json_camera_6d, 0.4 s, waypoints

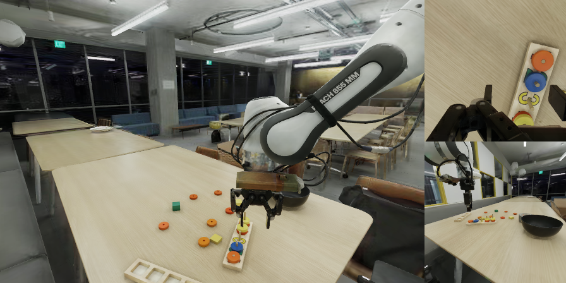R 118 232 577, -1 98 19, -99 -3 11, 64. Camera 482, -1 -97 -24
{"arm": {"position": [0.118, 0.232, 0.577], "rotation": [-0.112, 0.184, -0.977, -0.994, -0.034, 0.107], "gripper": 0.064}}

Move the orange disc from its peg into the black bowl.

{"arm": {"position": [0.069, 0.266, 0.579], "rotation": [-0.294, 0.229, -0.928, -0.956, -0.066, 0.286], "gripper": 0.064}}
